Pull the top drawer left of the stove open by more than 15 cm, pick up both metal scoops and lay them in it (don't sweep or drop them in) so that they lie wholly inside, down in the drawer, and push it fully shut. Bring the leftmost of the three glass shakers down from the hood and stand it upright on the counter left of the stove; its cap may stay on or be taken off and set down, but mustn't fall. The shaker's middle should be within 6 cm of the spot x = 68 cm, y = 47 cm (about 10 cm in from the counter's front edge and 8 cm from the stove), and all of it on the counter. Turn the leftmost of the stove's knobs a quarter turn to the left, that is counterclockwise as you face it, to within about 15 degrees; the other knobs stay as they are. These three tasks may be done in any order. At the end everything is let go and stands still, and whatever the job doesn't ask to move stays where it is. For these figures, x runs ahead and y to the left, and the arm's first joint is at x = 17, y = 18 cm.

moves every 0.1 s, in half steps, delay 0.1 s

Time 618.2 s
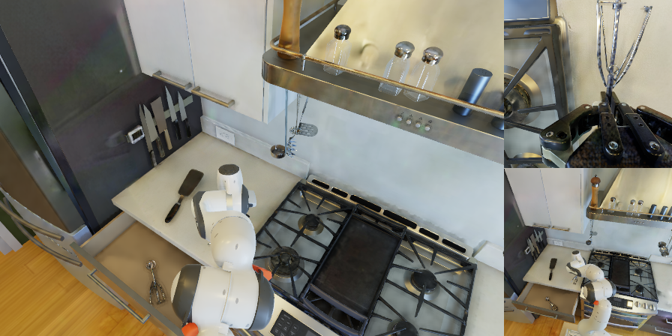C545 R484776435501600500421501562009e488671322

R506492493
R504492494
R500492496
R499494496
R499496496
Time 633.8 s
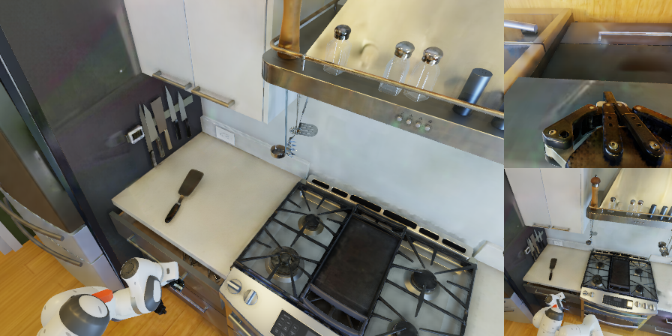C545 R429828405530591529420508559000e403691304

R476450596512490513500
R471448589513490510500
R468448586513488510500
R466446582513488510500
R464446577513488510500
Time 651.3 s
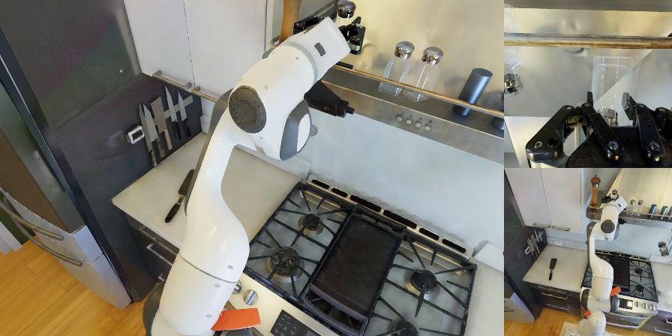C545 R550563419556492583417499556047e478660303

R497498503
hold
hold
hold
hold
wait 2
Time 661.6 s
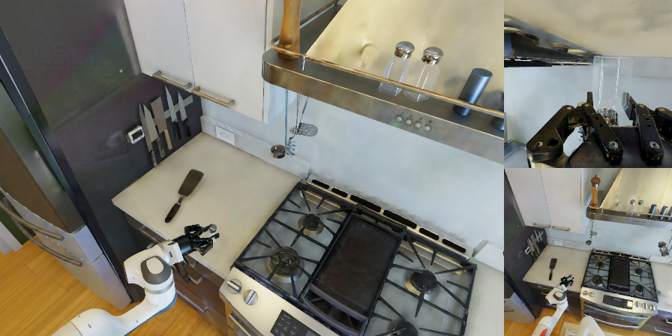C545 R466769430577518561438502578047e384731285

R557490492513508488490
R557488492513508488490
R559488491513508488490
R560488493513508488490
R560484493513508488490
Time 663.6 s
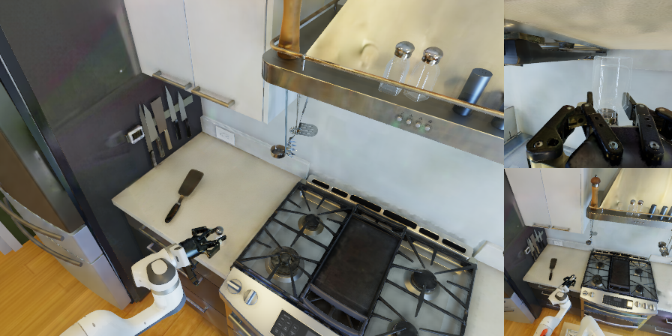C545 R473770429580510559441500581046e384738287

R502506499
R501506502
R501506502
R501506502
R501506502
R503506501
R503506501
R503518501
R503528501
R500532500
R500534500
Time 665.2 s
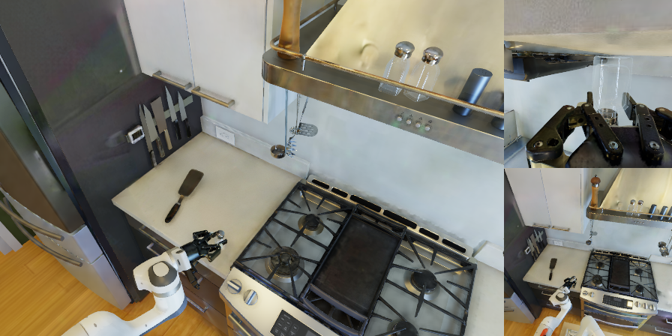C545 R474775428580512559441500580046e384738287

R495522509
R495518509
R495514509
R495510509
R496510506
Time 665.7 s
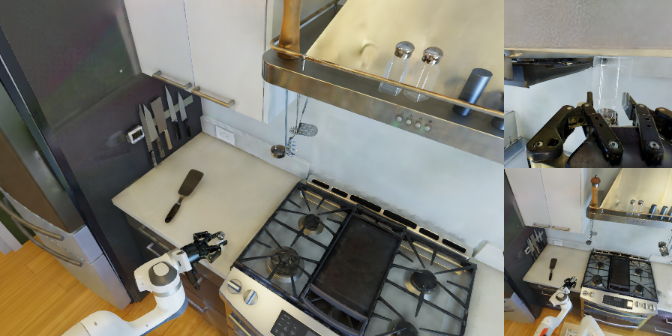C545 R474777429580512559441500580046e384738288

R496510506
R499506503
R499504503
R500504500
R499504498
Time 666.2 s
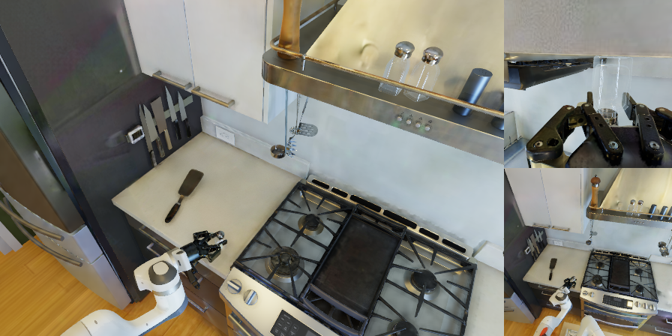C545 R474777430580511559441500580046e384738289

R499504498
R499504498
R499504498
R499504498
R499504498
R499504498
R499504498
R499504498500500500534
R499504498500500500534
R499504498500500500534
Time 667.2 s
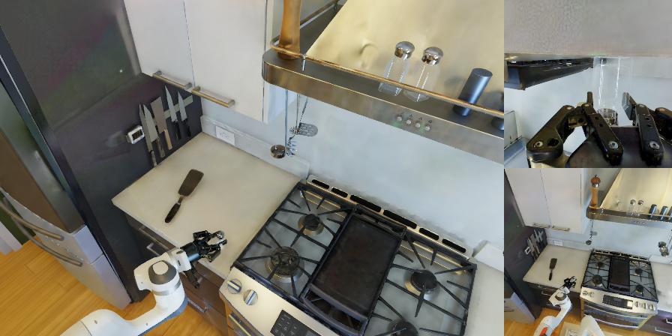C545 R473778430580511559441500581054e384738289

R501500497500500500526
R503488501502500499513
R501484504
R501484504
R503484501
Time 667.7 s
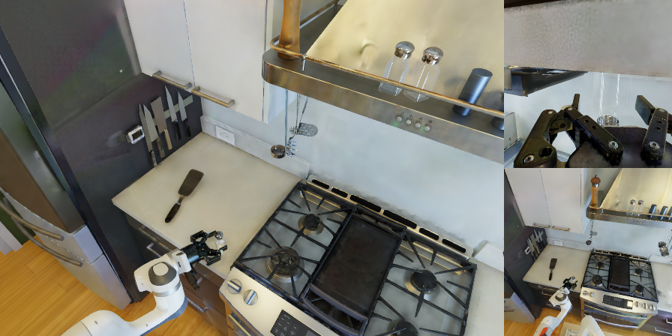C545 R473780429580512559441500581080e384738289

R503488501
R502494499
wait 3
R489494489496500501500
R477488481
R455472464490500508500
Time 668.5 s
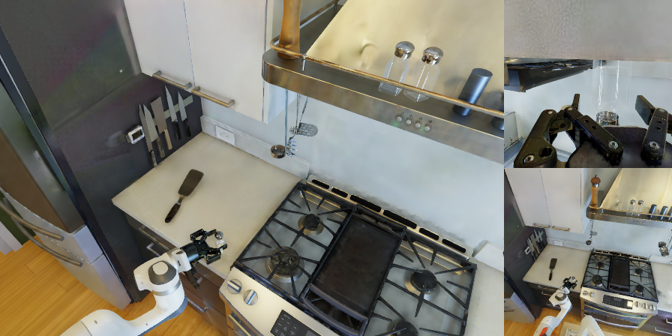C545 R473778430580511559441499581080e384737288

R433460447486500514500e509386432
R427444437482500520500
R429438431478502526500
R454462443479502523500
R477490460481502518500
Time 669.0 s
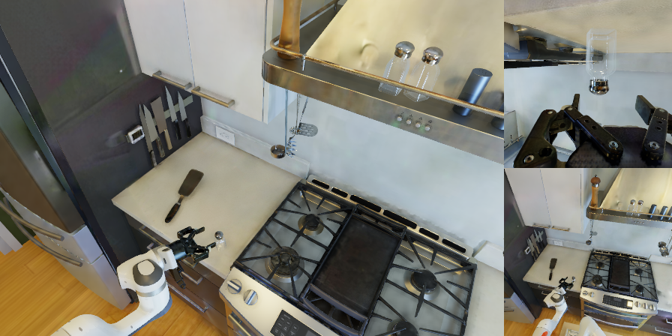C545 R462766424579517559441498580080e385725279

R496512478486500512500
R503516490491500504500
R503508497
hold
R497502503
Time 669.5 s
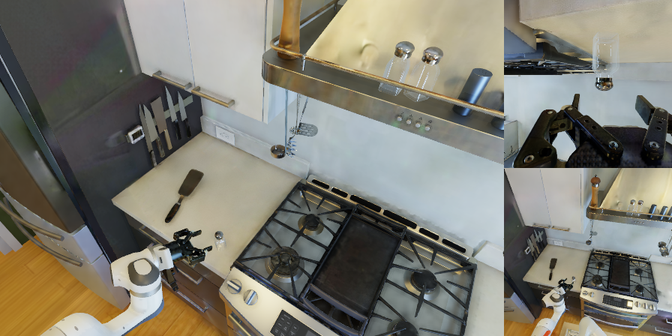C545 R461766420578526556442499581080e388713275

R497502503
R497502503
R497502503
hold
hold
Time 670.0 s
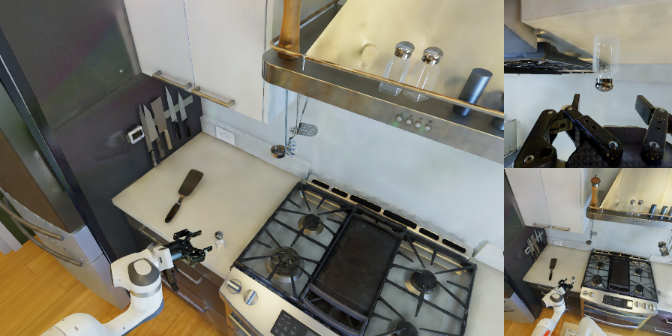C545 R461767419578526556441501581080e388713275

hold
hold
hold
hold
hold
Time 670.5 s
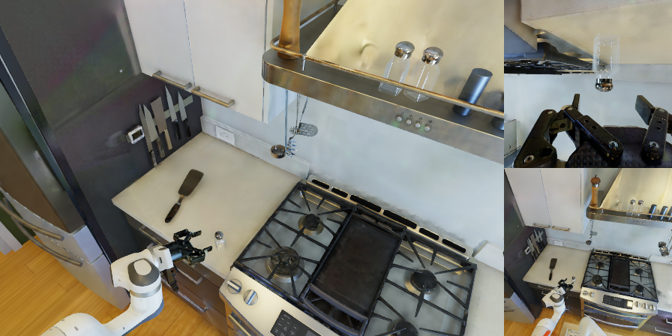C545 R460767419578526556441501581080e388713275

hold
hold
hold
hold
hold
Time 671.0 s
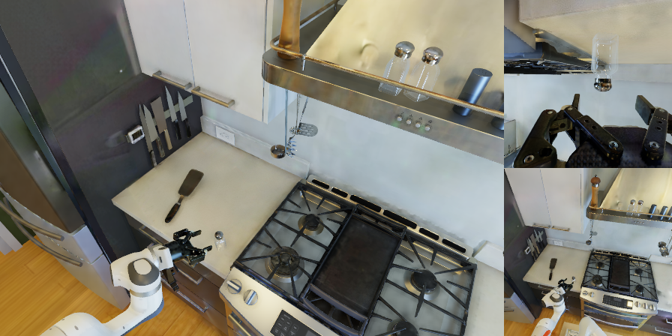C545 R460767420578527557441500581080e388713276

done
